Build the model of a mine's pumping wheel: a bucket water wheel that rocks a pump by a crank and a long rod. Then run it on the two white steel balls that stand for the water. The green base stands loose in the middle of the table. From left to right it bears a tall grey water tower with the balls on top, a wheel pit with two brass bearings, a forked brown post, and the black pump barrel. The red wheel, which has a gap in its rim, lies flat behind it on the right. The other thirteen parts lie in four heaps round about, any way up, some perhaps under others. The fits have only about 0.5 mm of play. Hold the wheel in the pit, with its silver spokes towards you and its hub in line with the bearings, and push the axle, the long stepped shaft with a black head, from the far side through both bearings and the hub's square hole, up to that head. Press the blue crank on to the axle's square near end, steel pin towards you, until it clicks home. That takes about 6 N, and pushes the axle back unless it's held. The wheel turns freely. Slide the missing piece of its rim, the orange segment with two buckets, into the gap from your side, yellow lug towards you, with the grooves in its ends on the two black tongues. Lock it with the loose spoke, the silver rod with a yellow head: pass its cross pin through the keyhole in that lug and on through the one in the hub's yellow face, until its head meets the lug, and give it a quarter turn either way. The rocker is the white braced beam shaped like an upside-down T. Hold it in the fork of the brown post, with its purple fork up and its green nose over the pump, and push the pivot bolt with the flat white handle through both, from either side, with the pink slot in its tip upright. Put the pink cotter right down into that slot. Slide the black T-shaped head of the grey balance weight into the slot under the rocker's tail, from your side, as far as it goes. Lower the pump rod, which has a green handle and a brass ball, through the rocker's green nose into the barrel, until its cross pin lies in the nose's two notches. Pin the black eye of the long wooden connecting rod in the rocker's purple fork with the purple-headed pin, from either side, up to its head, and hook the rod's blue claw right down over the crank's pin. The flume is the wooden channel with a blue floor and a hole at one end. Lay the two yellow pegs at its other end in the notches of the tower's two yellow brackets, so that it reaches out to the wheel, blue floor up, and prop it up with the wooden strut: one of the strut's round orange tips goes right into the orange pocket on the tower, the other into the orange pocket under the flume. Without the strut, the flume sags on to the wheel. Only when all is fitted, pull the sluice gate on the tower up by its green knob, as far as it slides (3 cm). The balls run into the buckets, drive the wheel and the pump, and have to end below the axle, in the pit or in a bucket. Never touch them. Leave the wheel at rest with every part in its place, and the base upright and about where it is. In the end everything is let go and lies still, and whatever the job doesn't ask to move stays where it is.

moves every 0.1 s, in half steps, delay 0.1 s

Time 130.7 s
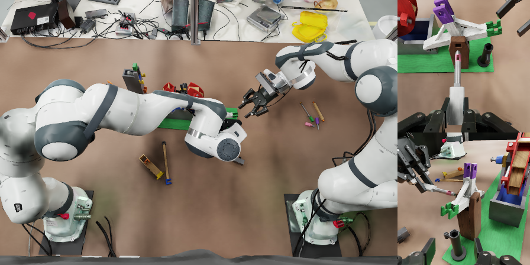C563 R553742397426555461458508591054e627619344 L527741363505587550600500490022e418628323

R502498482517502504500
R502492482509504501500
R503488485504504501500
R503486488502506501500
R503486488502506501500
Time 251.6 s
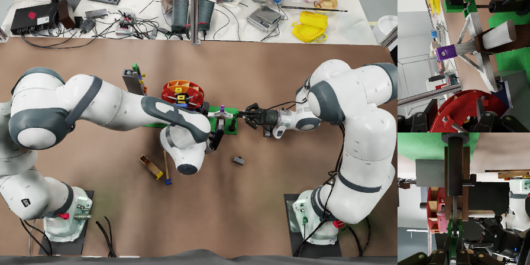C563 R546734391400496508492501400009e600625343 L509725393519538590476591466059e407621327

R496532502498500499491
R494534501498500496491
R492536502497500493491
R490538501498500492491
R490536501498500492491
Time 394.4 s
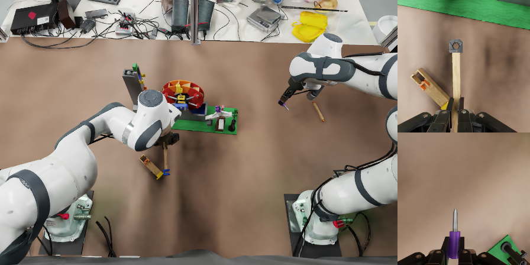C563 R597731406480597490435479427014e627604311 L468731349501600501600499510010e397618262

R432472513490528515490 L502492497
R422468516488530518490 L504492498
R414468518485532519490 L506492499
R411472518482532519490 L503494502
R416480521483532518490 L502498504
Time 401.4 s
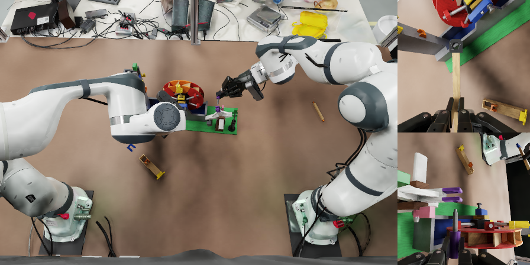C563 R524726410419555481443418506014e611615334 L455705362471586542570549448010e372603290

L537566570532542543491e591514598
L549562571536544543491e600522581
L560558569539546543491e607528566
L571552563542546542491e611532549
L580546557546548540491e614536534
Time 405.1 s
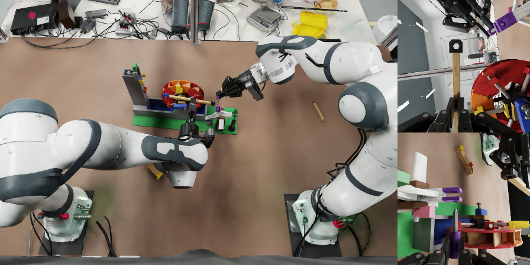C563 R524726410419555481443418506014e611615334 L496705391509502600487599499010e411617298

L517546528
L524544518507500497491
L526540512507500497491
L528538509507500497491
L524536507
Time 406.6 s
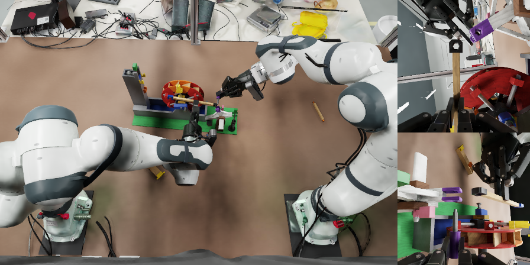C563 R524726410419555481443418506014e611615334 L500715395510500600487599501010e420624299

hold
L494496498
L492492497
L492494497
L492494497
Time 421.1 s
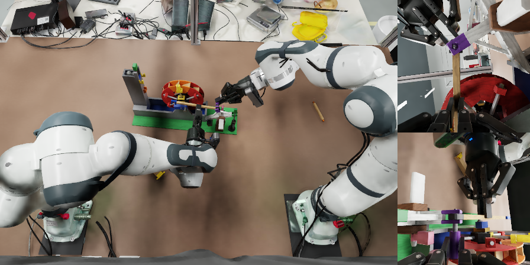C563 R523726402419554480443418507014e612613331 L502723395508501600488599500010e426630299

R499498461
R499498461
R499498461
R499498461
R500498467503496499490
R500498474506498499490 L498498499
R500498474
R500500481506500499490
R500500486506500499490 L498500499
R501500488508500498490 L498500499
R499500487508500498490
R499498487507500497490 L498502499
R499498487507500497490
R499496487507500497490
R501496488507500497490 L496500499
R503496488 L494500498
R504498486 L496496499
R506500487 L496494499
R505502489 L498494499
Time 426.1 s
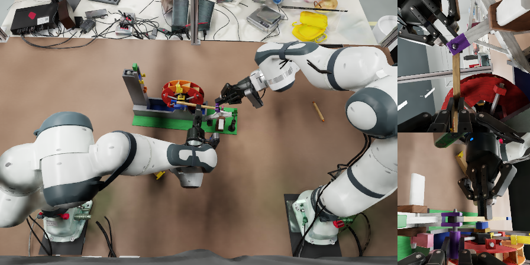C563 R522726401419555482443418507014e612612329 L502723395508501600488599500010e426630299

R498500470
R499500473
R499500476
R498500477
R499500480
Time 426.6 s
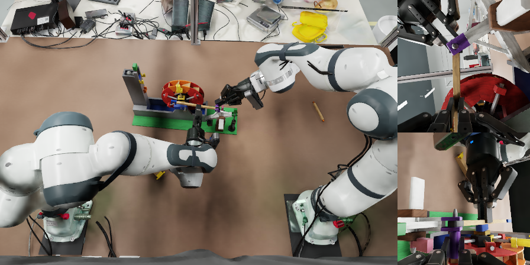C563 R522726399419556482443418506014e612612328 L502723395508501600488599500010e426630299

R499500483
R499500483
R499500483
R499500483
R499500483
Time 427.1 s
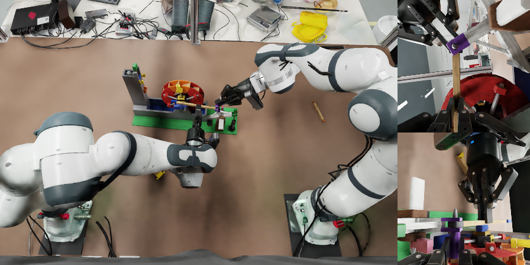C563 R522726399419556483442418506014e612611328 L502723395508501600488599500010e426630299

R499500483
R500500493
R500500500500500500490
R500500500500500500514
R500500500500500500511
R500500500500500500511
hold
R503498509
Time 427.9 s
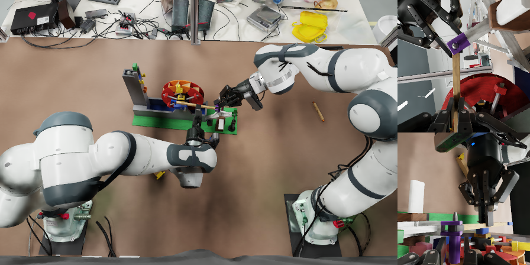C563 R522727398419556482442419505026e612611327 L502723395508501600488599500010e426630299

R506496513
R506496513
R506498513
R503496509
R502496508
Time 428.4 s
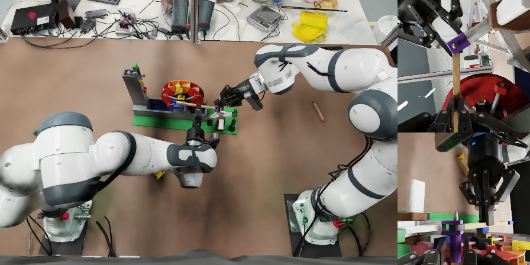C563 R522727398419556482442419506025e612611327 L502723395508501600488599500010e426630298

R499496504
R498498503
hold
R504496501
R509494501
R515488503
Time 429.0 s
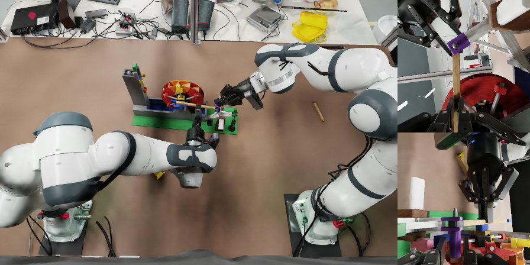C563 R522726399419556483442418506025e613611327 L502723395508501600488599500010e426630298

R522484503
R526482500
R531480497
R537478491
R544476488497494498500
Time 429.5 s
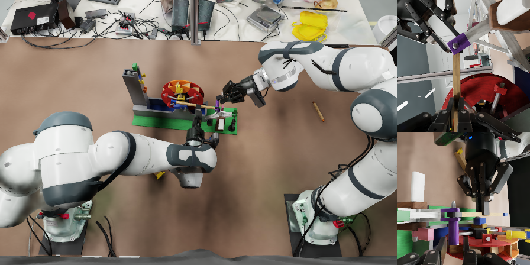C563 R525723403418555486443418506025e614611326 L502723395508501600488599500010e426630298

R558468488497494498500
R570462489495494497500
R577456489495496497500 L509498501498498499491
R578454487493496496500 L517496499
R560466482493496496500 L517496499
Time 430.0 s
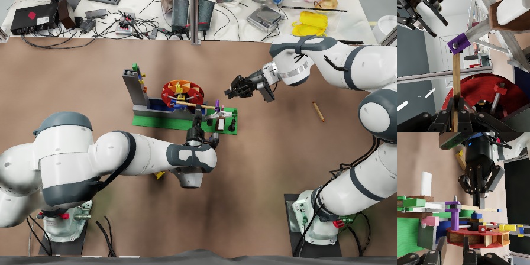C563 R534717406418555486444417504025e618609324 L502723395508501600488599500010e426630298

R537482477493496496500 L524494499498498496491
R520496473493496496500 L534494499499498494491
R512506472492496494500 L542496499498498492491
R509508472492496494500 L547498498499498490491
R509506475492496494500 L550504497499496487491
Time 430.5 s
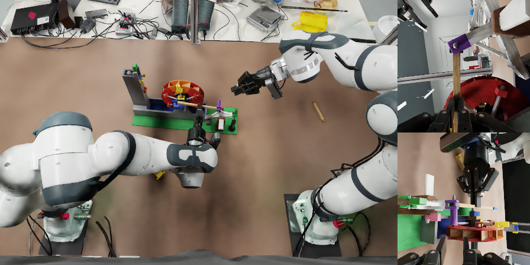C563 R539713406417554486445417504025e620607321 L504722395509501600489599500009e426630298

R508506477493496493500 L550510497500496486491
R508502481496496495500 L544512498500496486491
R504500486 L542516499501494484491
R503498492 L542518499501494484491
R501498496 L542520499499494483491
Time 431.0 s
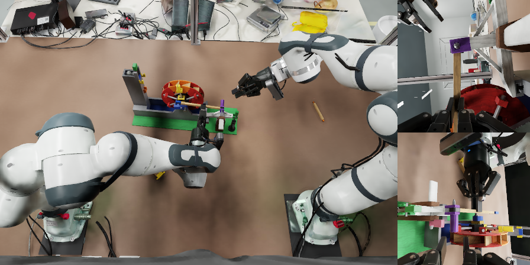C563 R540714403419556483442418505025e621607320 L508722394510502599493600499009e427631298

L539524499499494480491
L537528498499494476491
L533524500499494480491
L532520499498494484491
L529518500499494490491
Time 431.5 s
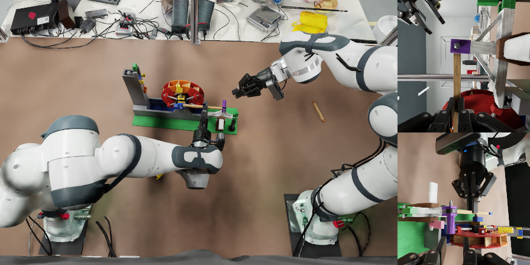C563 R540713403419556483442419505025e621607320 L510724394510501599502600499009e429633298

L526516500498494492491
L526514500500494493491
L526514500500494493491
L523514501500494493491
L521512502501496496491
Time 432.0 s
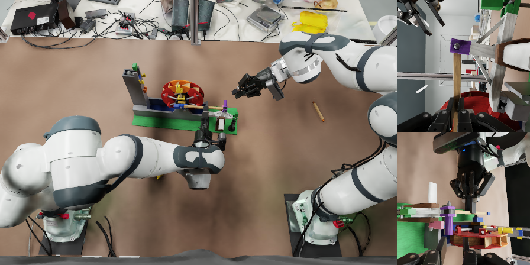C563 R540713403419556483442419505025e621607320 L511725394509502600504600498010e430635298

L515508503
L507504504
L498500503
L492498504
L489496505
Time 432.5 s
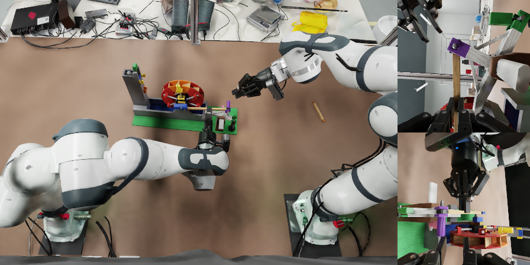C563 R540713403419556483442419505025e621607320 L514727393508501600507600499009e432638298

L491496503
L492496502
L492496502
L492496502
L492496502
L492496502
L492496502
L492496502
L493496500
L494498501
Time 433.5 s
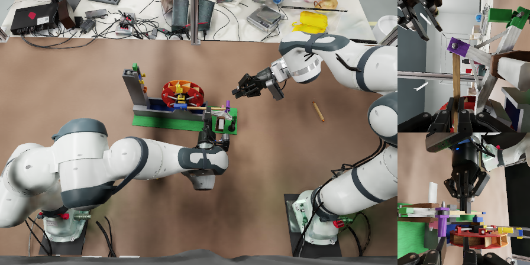C563 R540713403419556483442419505025e621607320 L514726394508501600506600499010e432638299

hold
hold
hold
hold
hold
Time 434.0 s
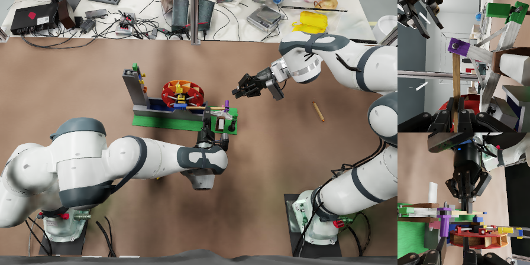C563 R540713403419556483442419505025e621607320 L513726394508501600506600498010e431637299

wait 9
L504502501500504500491
L509502501502508501491
L509502501502508501491
L507502500502508501491
L507502500502508501491
L507502500503508499491
L504500501503506499491
hold
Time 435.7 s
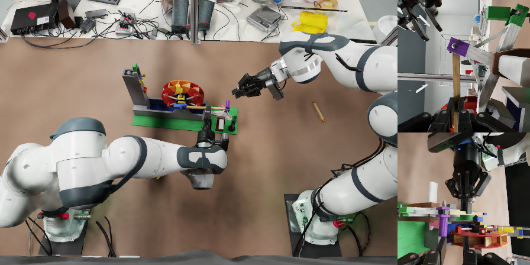C563 R540714403419556483442419505025e621607320 L514726394509501600505600498009e431637299

hold
hold
hold
hold
hold
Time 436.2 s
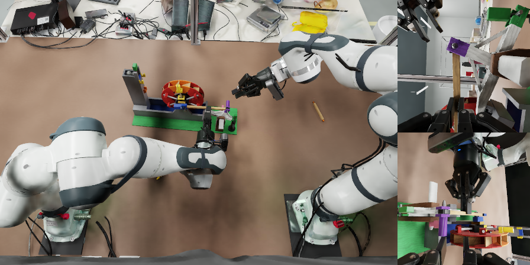C563 R540714403419556483442419505025e621607320 L514726395511501599506600499009e431637299

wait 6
L499498497
hold
hold
hold
hold
hold
L498500499499498497491
L499502497501498496491
L500504500500498493491
L501506498499498490491
L500506500499498490491
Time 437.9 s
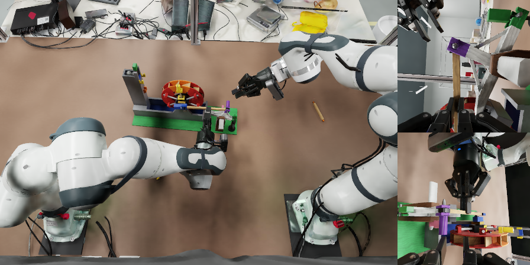C563 R540714403419556483442419505025e621607320 L514727394511501599508600498010e431637299

L503508499499498490491
L504508501499498490491
L504508501499498490491
L504510501499498490491
L507512500501498488491
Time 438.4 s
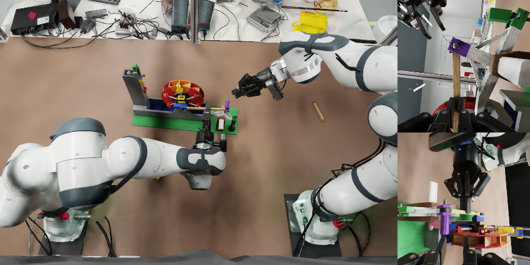C563 R540714403419556483442419505025e621607320 L513727394511501599512599498010e431637299

L507512500501498488491
L507514500502498487491
L507512500501498488491
L507510500501498491491
L509508501
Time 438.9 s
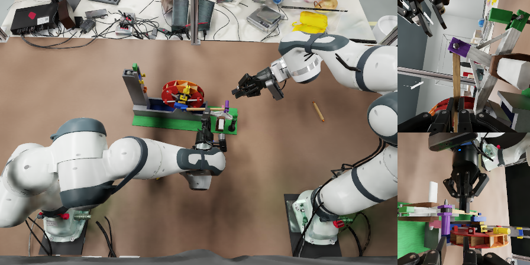C563 R540714403419556483442419505025e621607320 L513728394511501599518598497009e432637299

L509506501
L509506501
L509506501
L510506499
L509504501
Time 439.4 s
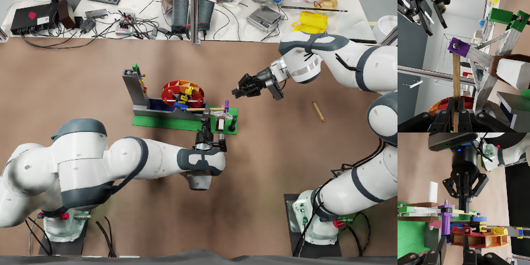C563 R540714403419556483442419505025e621607320 L513729394511501599519598497009e432638299

L507504500
L504502501
hold
hold
hold
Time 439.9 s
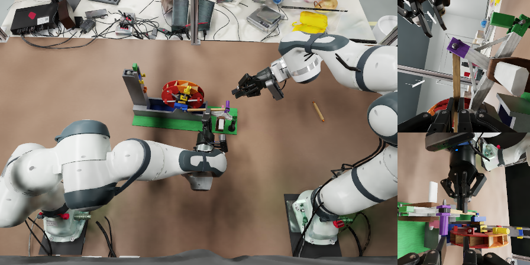C563 R540714403419556483442419505025e621607320 L514729394511499599520598499010e433639298

hold
hold
hold
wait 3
L500498500498500506491
L498494499499500509491
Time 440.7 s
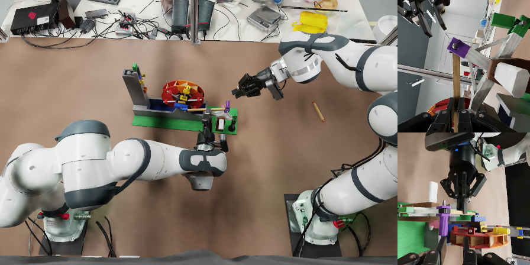C563 R540714403419556483442419505025e621607320 L514729394510500599520598498010e433639299

L497492501499500512491
L496490499499500512491
L493488500500500514491
L491488499500500514491
L491488499499500512491
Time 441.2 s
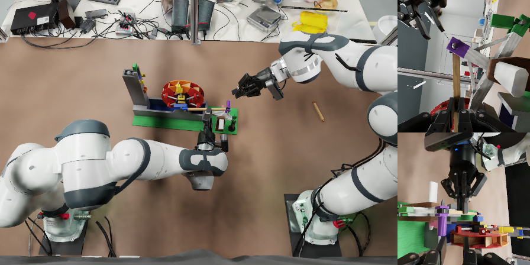C563 R540714403419556483442419505025e621607320 L514729394510500600515599499010e433639299

L491490499499500509491
L491490499500502507491
L491492499
L491492499
L491492499
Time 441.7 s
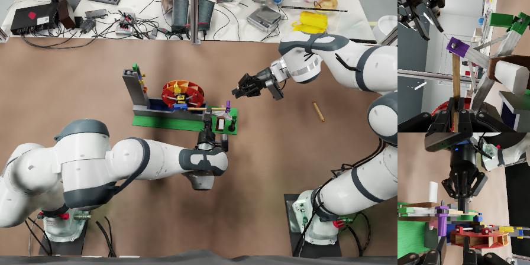C563 R540714403419556483442419505025e621607320 L514728394510500600512599499009e433639299

L491494499
L491496499
L493496500
L494498501
hold
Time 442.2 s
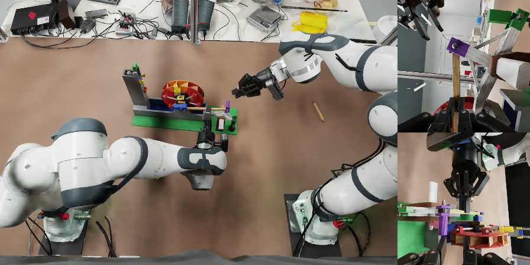C563 R540714403419556483442419505025e621607320 L514727394510501600510599498009e432638299

hold
hold
hold
hold
hold
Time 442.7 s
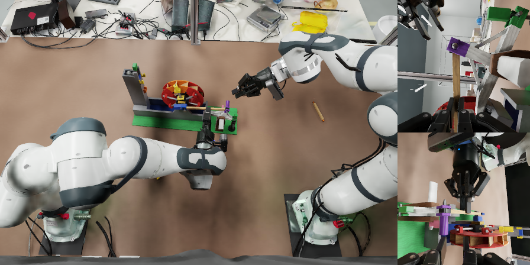C563 R540714403419556483442419505025e621607320 L513727394510501599509600498009e431637299

hold
hold
hold
hold
L502502501501500496491
L502504501500500493491
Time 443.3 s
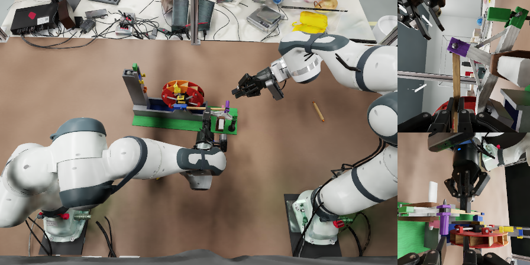C563 R540714403419556483442419505025e621607320 L513727394511500599510599498010e431637299

L502506501500500493491
L502508501499498490491
L502508501499498490491
L502510501501498488491
L502510501501498488491
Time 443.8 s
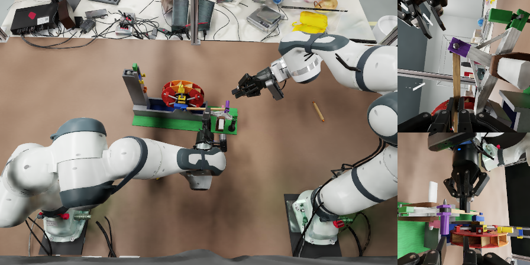C563 R540714403419556483442419505025e621607320 L513728394511501599514599498009e432637299

L503510502501498488491
L504510501499498490491
L506508502501498491491
L506508502501498491491
L507510500501498491491
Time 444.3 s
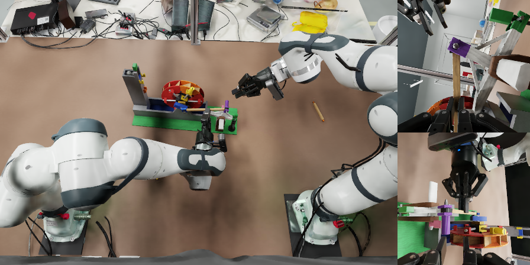C563 R540714403419556483442419505025e621607320 L513729394511501599521598497009e432638299

L507508500500498493491
L509506501
L509504501
L509504501
L509504501
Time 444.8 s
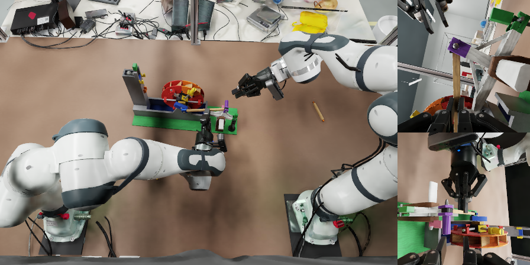C563 R540714403419556483442419505025e621607320 L513729394511501599524597497010e432638299

L509504501
L509504501
L506504502
hold
hold
hold
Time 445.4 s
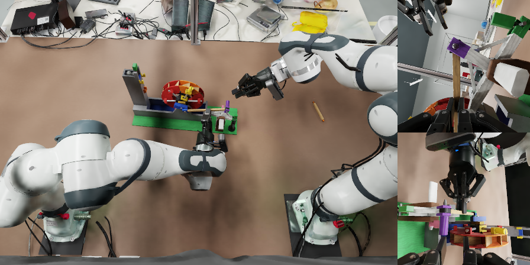C563 R540714403419556483442419505025e621607320 L514730394511500599524597498010e433639298

hold
hold
hold
hold
hold
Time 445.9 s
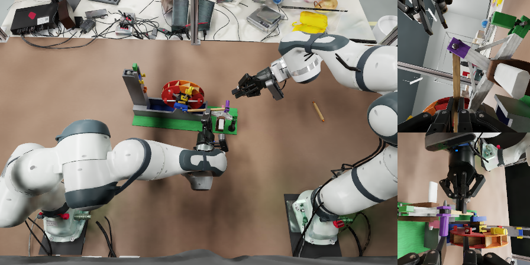C563 R540714403419556483442419505025e621607320 L514730394510500599525597498010e433640299

hold
L501500498500500500526
L501500498500500500526
L501500498500500500526
L497504501499500502514
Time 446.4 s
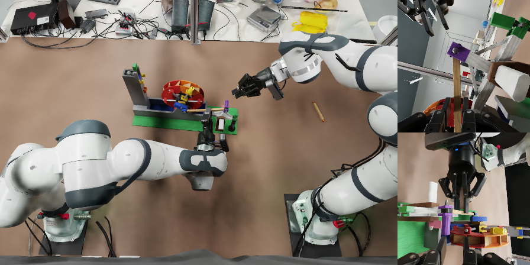C563 R540714403419556483442419505025e621607320 L515729394510499599525597498027e433640299

L492508502
L491508503
L489504505
L491500503
L492498502
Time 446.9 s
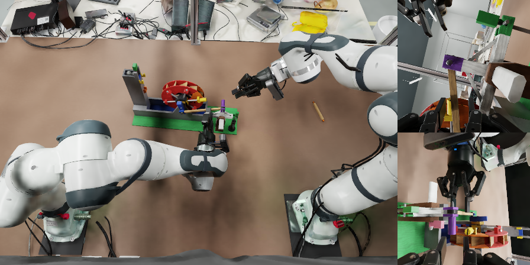C563 R540714403419556483442419505025e621607320 L515730394510500599525597497035e434640299

L494496501
L496496499
L497496498
L497496498
L498494499
L498494492
L497494486
R489490491513492499500 L497494476
R477478480527484499500 L496492466
R467470471539476499500 L496492459
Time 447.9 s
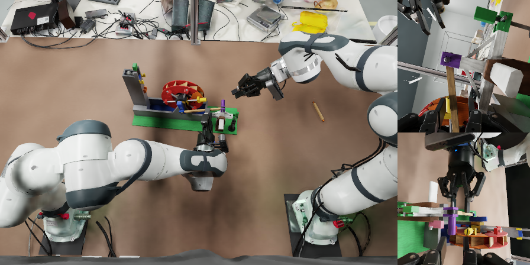C563 R540713403419556482443418502025e621607319 L514731393510501600524597497035e433640298

R463464466545474496500 L494490455
R462466463548474496500 L492488447
R465468462549474494500 L488486439
R468472462549472494500 L483480443495502504500
R469476463549472491500 L476476449485506509500
